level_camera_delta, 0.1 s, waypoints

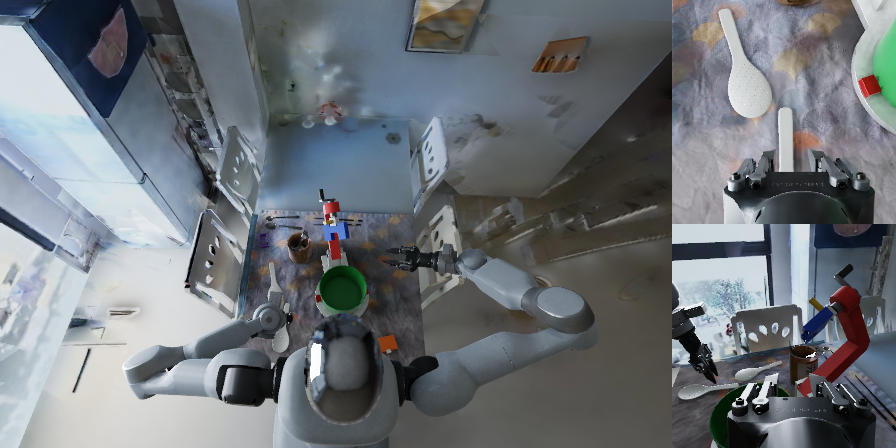R 200 1121 518, -90 36 27, 30 3 95, 38. L -169 1367 367, 6 95 30, 99 -2 -12, 39. Camera 1425, 2 87 50, 100 -2 0

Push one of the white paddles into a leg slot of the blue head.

R503499499503499501501 L493508494496498503501
